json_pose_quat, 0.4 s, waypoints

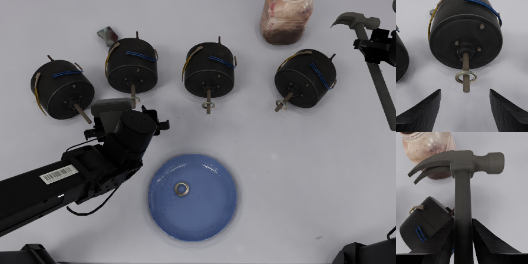R 425 -355 191, 66 18 -73, 1 -97 -24, 20. L 338 147 86, 86 9 -51, 11 -99 0, 56. Camera -3 -8 701, 43 1 -90, 0 -100 -1
{"right": {"position": [0.425, -0.355, 0.191], "rotation": [0.114, -0.929, 0.039, -0.351], "gripper": 0.020}, "left": {"position": [0.338, 0.147, 0.086], "rotation": [0.025, -0.867, -0.048, -0.495], "gripper": 0.056}}

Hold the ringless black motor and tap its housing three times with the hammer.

{"right": {"position": [0.437, -0.443, 0.111], "rotation": [0.006, -0.919, 0.021, -0.393], "gripper": 0.004}, "left": {"position": [0.337, 0.148, 0.083], "rotation": [0.030, -0.869, -0.044, -0.492], "gripper": 0.057}}
